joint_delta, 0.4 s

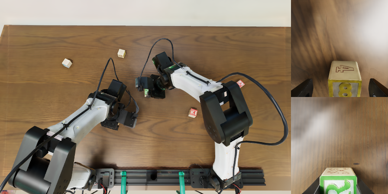R joints 27 124 82 -35 -26 -62, 363 13 20, -2 47 -88, 100 3 0, 30. L joints -23 93 48 -43 0 85, 239 157 29, 2 -1 -100, -96 26 -2, 60. Camera 68 33 790, 34 -1 -94, 0 -100 1

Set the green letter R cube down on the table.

R499503497503502499489 L498517493511494498501
